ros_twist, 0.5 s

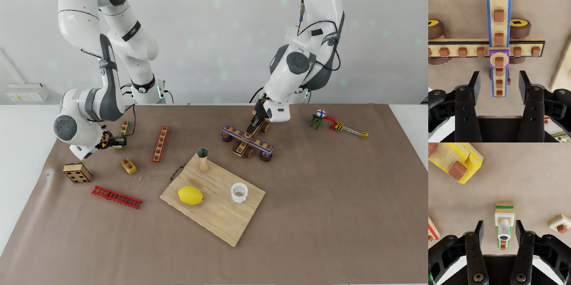R 434 -442 59, -47 5 -88, -1 -100 -5, 50. L 422 111 150, -14 -23 -96, 84 -54 1, 49. Camera 1043 -50 897, -59 1 -81, 1 100 1

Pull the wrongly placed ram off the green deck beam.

right_twist: {linear: {x: 0.000, y: 0.000, z: 0.000}, angular: {x: 0.00, y: 0.00, z: 0.00}}
right_gripper: {position: 0.050}
left_twist: {linear: {x: -0.002, y: -0.001, z: 0.002}, angular: {x: 0.00, y: 0.00, z: 0.00}}
left_gripper: {position: 0.049}
